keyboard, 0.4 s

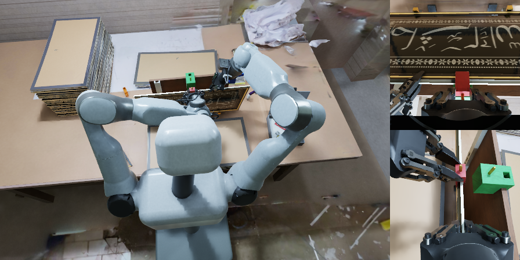R 61 899 704, -43 90 13, -10 -20 98, 10. L -25 866 686, -8 56 82, -100 0 -9, 28. Camera 1215, -1 88 47, 100 1 0

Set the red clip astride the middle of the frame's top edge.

R> x10 L> f7 w1 x28
